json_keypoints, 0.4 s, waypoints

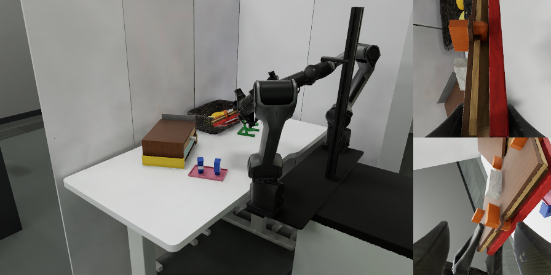R 224 -26 273, 60 72 -34, -34 -15 -93, 50. L 235 103 233, 69 -48 -53, -56 10 -82, 26. Camera -441 1112 636, 59 -71 -38, -77 -64 1
{"right": {"points": [151.5, -113.1, 313.4, 235.4, -20.7, 305.5, 211.9, -31.5, 240.3]}, "left": {"points": [151.5, 160.8, 296.7, 221.9, 105.0, 213.9, 247.5, 100.4, 251.4]}}

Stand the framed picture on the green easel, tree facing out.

{"right": {"points": [159.2, -134.2, 329.5, 227.3, -32.3, 305.4, 222.8, -67.5, 245.1]}, "left": {"points": [152.9, 159.6, 298.0, 230.4, 102.1, 226.0, 241.7, 100.3, 242.3]}}
